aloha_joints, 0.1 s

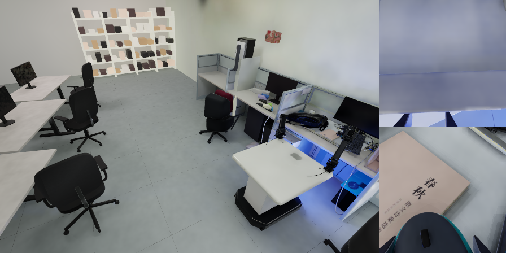R joints 18 129 108 -19 -17 -21, 580 -83 437, 61 49 -63, 68 -73 9, 68. L joints 39 163 36 76 29 30, 277 433 92, 69 -3 -72, -2 -100 2, 32. Camera -1858 -800 1719, 38 74 -55, 89 -45 0
[0.676, 2.853, 0.622, 1.326, 0.498, 0.521, 0.36, 0.322, 2.257, 1.883, -0.326, -0.290, -0.373, 0.77]

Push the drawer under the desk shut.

[0.605, 2.889, 0.709, 1.405, 0.495, 0.413, 0.36, 0.381, 2.290, 1.926, -0.302, -0.219, -0.293, 0.64]
